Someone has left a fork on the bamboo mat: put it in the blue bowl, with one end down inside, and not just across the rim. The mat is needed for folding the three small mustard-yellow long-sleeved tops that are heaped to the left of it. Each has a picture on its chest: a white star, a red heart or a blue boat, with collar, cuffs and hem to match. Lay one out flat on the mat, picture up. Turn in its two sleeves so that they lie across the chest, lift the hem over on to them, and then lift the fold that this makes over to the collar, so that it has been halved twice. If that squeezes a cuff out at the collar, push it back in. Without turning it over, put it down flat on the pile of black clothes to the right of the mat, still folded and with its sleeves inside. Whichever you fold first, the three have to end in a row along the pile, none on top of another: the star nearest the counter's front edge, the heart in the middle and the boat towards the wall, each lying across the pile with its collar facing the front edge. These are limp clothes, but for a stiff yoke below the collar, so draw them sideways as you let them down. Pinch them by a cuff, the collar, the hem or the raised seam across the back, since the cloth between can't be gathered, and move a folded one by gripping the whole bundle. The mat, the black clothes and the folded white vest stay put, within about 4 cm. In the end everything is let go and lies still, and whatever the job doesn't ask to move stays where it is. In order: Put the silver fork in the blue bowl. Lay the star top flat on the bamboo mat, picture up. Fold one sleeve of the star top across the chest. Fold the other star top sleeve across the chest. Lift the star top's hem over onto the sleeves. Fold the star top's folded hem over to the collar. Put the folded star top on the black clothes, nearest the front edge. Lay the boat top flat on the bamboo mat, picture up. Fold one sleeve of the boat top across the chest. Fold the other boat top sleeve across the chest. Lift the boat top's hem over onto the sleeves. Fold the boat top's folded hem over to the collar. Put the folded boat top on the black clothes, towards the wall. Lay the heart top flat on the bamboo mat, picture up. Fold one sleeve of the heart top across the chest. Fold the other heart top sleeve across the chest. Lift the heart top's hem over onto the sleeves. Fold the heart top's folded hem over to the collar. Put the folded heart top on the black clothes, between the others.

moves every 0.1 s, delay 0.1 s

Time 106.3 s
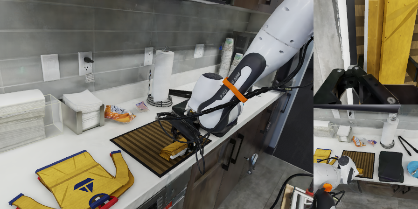C525 R539635439484598515430478568064e605489376

R503501497499500499460
R503501497499500499460
R503501497499500499460
R503501497
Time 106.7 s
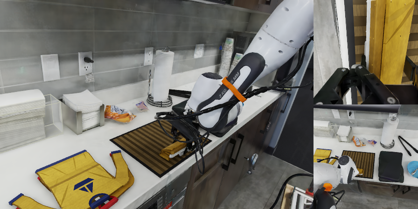C525 R539634439484598515430479568059e605489376

R503501497
R503501497
R503501497
R503501497
R503501497
R503501497
R503501497
R503501497
R503501497
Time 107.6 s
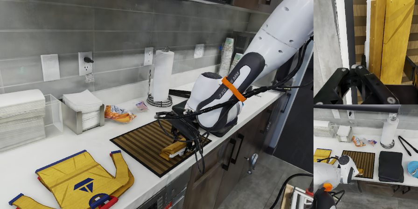C525 R539634439485598514430479568059e605489376

R502501497
R502501498
R502501498
R502501498
R502501498
R502501498
R502501498
R502501498
R501501498
R501501498
R501501498
R503492500
R505483502
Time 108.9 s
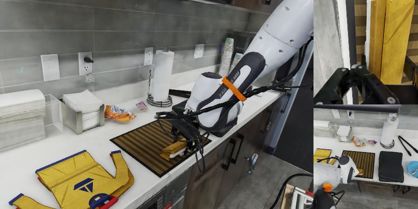C525 R539634439485598514430480568059e606489375

R508464507
R510444514
R513427526503501503490
R517417535504501504490
